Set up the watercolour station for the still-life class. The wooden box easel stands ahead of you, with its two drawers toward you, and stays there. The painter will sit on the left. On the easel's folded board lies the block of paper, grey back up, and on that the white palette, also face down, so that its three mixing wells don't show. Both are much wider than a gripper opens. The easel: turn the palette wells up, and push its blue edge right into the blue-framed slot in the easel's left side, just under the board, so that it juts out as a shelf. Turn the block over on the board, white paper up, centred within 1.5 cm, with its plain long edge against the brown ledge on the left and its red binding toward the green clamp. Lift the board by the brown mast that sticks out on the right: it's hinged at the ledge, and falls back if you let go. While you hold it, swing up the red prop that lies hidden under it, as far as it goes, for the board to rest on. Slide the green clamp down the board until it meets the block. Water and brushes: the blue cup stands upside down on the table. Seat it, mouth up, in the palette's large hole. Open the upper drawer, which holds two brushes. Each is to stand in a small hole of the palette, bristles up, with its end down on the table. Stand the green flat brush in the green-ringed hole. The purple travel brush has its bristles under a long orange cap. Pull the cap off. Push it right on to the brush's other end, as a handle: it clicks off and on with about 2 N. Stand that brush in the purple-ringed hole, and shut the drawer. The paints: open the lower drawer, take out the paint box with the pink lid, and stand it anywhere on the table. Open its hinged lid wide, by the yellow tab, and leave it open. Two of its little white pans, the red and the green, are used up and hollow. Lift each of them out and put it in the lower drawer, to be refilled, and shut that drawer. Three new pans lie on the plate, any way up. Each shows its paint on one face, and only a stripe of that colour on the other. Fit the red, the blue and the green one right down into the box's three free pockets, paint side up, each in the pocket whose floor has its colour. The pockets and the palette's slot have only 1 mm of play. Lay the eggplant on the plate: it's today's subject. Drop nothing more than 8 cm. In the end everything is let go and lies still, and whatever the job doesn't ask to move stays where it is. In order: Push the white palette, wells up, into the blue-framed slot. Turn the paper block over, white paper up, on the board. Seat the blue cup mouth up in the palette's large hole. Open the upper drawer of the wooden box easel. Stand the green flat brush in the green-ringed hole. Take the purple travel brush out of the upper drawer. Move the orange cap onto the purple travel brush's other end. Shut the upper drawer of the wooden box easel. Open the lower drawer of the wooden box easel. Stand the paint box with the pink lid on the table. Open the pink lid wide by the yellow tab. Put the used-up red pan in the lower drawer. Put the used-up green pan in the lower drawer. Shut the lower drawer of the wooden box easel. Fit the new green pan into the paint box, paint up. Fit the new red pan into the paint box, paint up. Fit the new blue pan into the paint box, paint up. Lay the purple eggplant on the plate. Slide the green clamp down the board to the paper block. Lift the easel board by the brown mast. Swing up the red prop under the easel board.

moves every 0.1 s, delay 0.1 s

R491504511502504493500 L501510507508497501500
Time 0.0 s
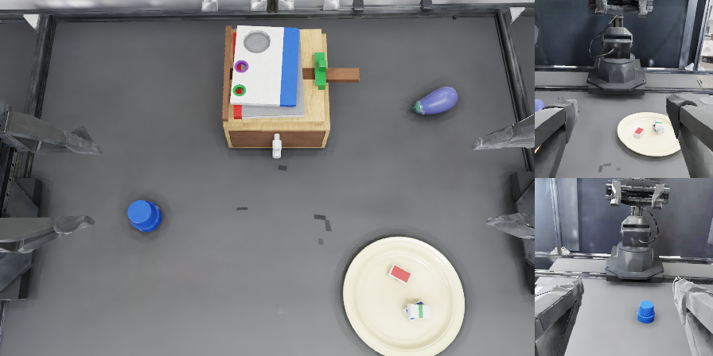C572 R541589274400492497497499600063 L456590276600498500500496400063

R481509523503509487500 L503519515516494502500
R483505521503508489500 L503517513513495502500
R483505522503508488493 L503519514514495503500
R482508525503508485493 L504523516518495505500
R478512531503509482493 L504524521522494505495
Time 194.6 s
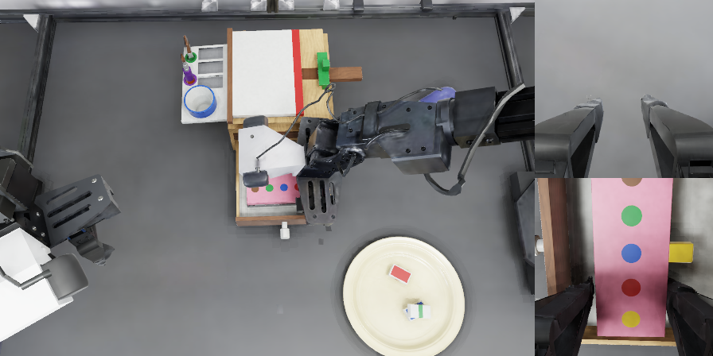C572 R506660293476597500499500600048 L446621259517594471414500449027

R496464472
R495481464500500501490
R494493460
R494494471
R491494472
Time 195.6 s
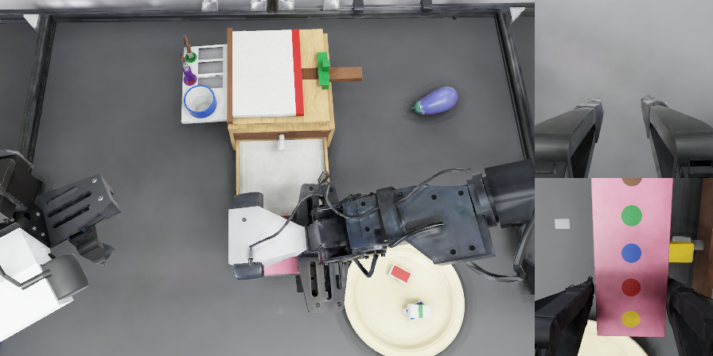C572 R505652264477597499498500600048 L446621259517594471414500449027

R494500462501500501490
R494499470
R498512480501500500490
R501523489501501499490
R502529491
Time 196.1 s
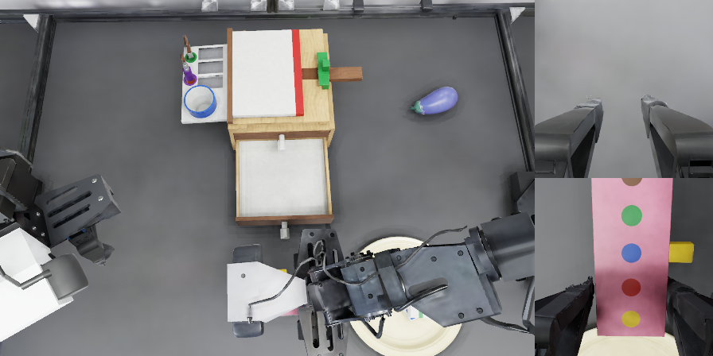C572 R505656252478598500498499600048 L446621259517594471414500449027

R504526491501500498490
R502522495
R500520499
R499519502
R498516502
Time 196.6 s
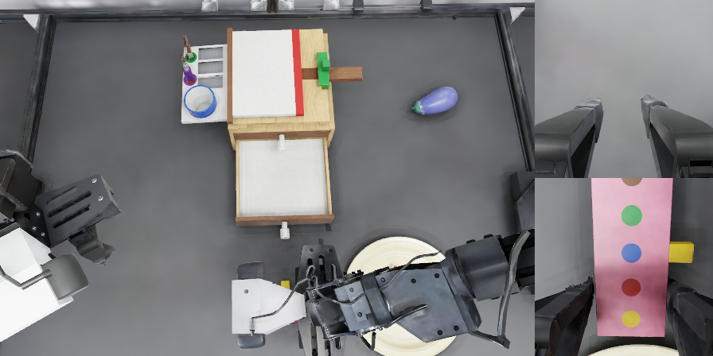C572 R507665249481598501498499600048 L446621259517594471414500449027

R498513502
R499511502
R498507502
R497504502500501502490
R494502501500501503490
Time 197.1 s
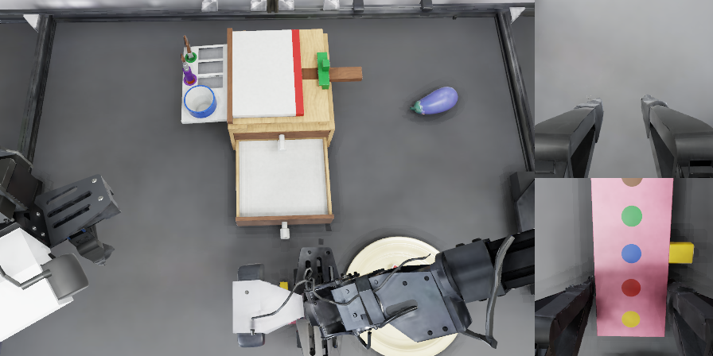C572 R506669249479598500498499600048 L446621259517594471414500449027

R492501500499500504490
R493500500
R495499501
R497500502
R497500502
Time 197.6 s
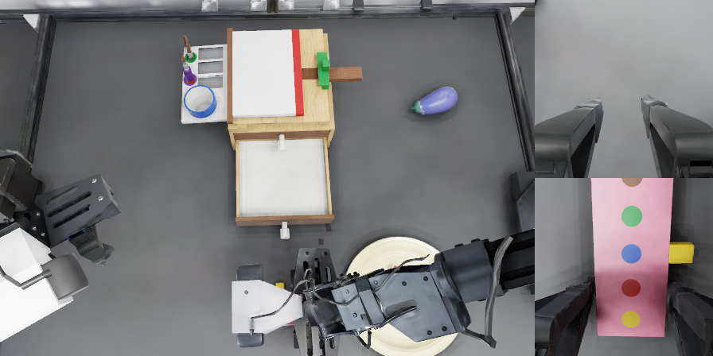C572 R504669249477597500498500600048 L446621259517594471414500449027

R497500502
R498500502
R498499501
R498499501
R499500501500500500514
R499500501500500500513
R499500501500501500509
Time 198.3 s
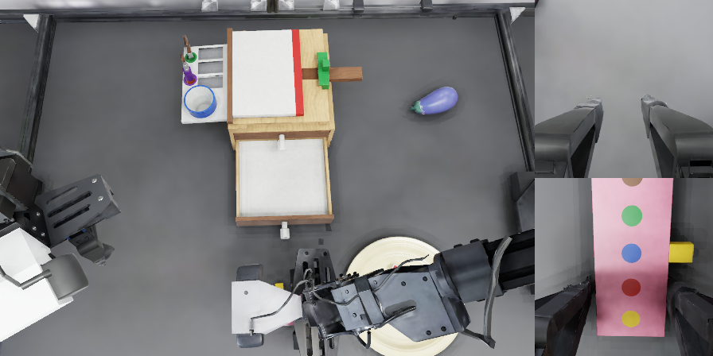C572 R504669249476597500498500600059 L446621259517594471414500449027

hold
hold
hold
hold
hold
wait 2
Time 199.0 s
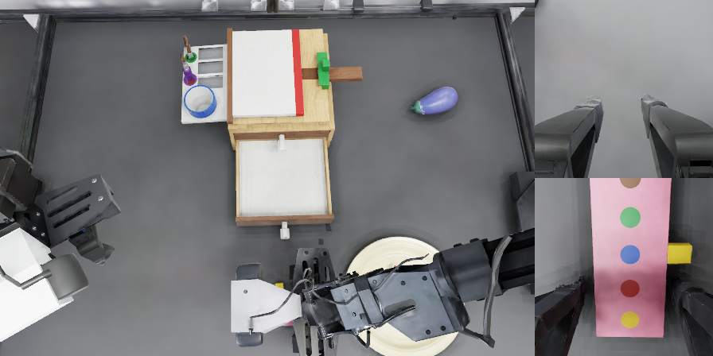C572 R504669249476597500498500600059 L446621259517594471414500449027

R502485502 L511508501498503502500
R505471503 L524516501497505504500
R506458503 L534520502496506506500
R504462502 L529513502497505504500
R513468505500499501500 L528515502496506503500
R522470508 L530518501494508502500
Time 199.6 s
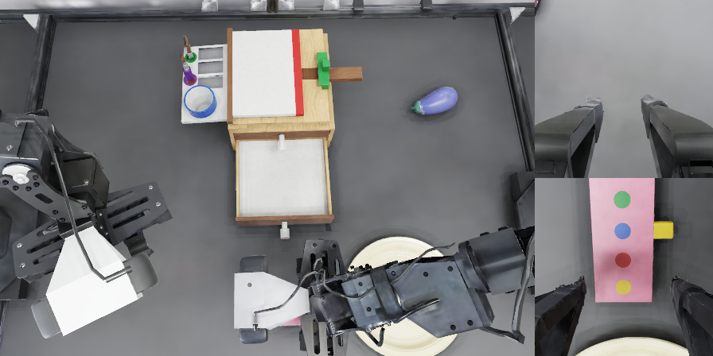C572 R507658251477597500499499600059 L456629260506594466410490457027

R532471511501499499500 L534521501493509502500
R524482508 L524512501495505500500
R526485509501499499491 L524512501495505499500
R532485511501499499491 L529515501494507498500
R538481514501499499495 L534520502493509498500
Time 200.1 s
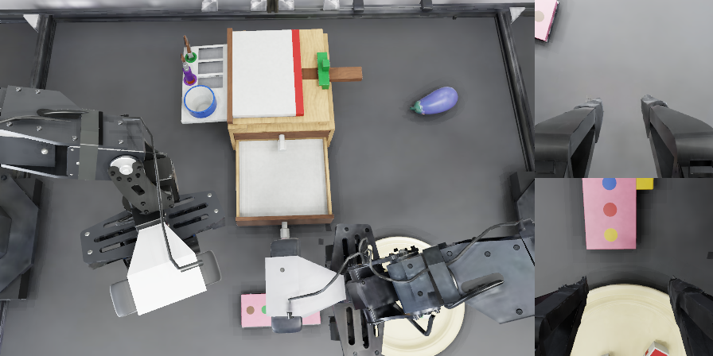C572 R517649254478598501499499600051 L467639260499591458407484468027

R539481514500500500495 L536520502493509497500
R540482514500500501495 L536520502493508495500
R540483514 L535520501492508495500
R540484514500499502495 L536519502493508493500
R540485514500500502495 L536519502493508492500
